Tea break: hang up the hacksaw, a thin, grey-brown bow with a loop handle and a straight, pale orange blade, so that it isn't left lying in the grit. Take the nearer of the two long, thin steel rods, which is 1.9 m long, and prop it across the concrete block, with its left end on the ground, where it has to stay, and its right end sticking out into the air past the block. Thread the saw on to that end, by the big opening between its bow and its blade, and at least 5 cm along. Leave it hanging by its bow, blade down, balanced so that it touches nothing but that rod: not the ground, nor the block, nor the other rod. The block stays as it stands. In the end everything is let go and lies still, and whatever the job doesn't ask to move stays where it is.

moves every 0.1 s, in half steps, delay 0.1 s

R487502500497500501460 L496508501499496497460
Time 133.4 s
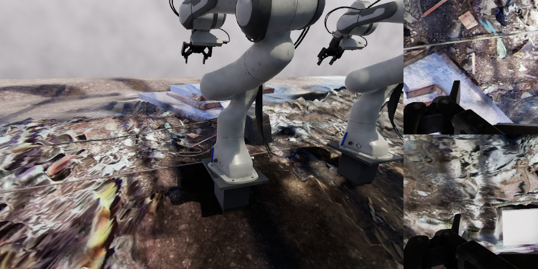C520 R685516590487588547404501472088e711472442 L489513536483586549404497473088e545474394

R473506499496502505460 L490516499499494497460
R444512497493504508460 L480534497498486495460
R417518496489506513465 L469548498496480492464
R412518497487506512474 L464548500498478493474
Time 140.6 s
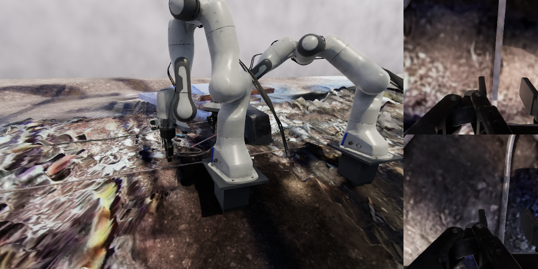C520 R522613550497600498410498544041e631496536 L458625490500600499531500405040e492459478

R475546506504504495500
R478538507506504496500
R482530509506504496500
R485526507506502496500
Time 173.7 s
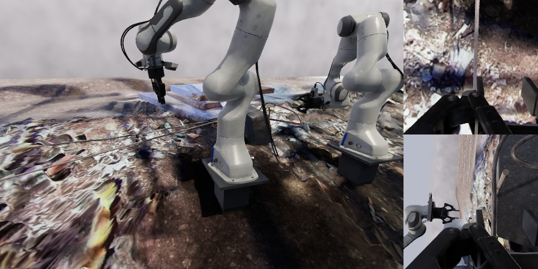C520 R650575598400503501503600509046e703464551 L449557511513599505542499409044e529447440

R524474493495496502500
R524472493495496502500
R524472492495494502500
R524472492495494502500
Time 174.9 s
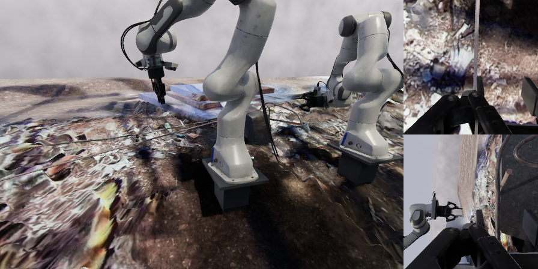C520 R654572598400502500502600507046e705463550 L449557511513599505542499409044e529447440

R503490497
R499496497
hold
R497502497
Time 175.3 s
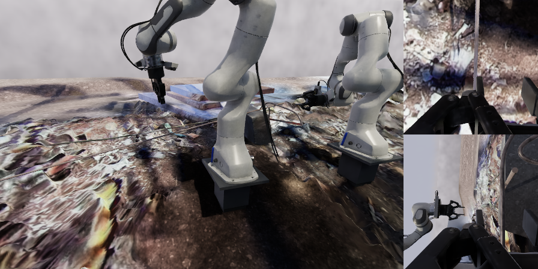C520 R655571598400502499502600507046e705463549 L449557511513599505542499409044e529447440

R497502497
R497502497
hold
hold
hold
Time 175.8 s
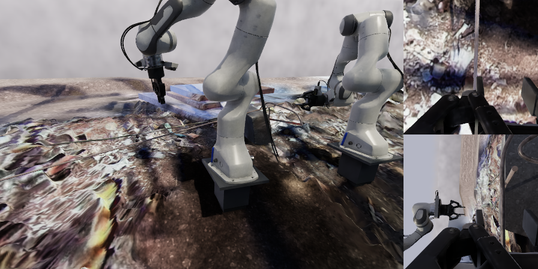C520 R655571598400501500501600506046e705462549 L449557511513599505542499409044e529447440

hold
hold
hold
hold
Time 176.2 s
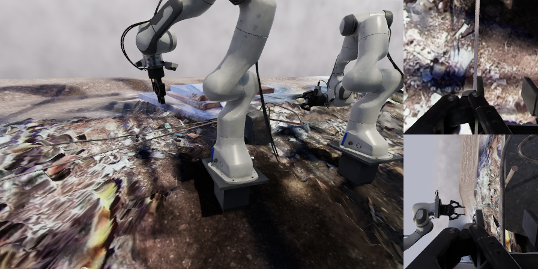C520 R655571598400501500501600506046e705462549 L449557511513599505542499409044e529447440

hold
hold
hold
hold
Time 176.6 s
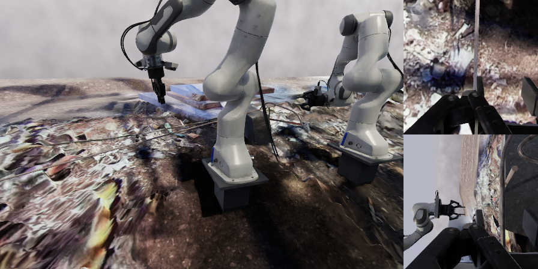C520 R655571598400501500501600506046e705462549 L449557511513599505542499409044e529447440

hold
hold
hold
hold
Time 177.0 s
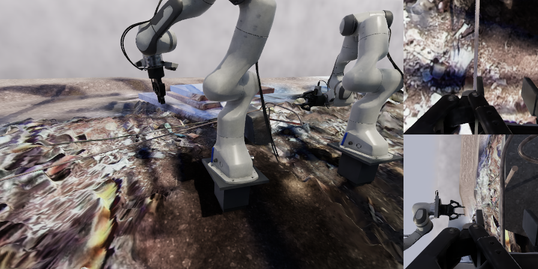C520 R655571598400501500501600506046e705462549 L449557511513599505542499409044e529447440

done
